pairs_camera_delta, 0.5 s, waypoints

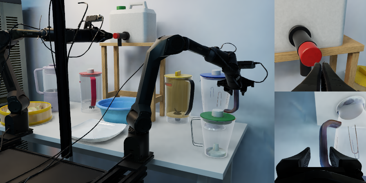R 432 2 1212, 40 50 76, -88 -3 48, 40. L -130 -262 1318, 74 -13 66, 67 13 -73, 0. Camera 421, -1 -98 -18

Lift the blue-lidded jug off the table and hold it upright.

R: position x=+9 y=+14 z=+30 rotation rx=+0.0 ry=-0.7 rz=+0.2 grip=-40 | L: position x=+0 y=+0 z=+0 rotation rx=-0.2 ry=+0.0 rz=+0.0
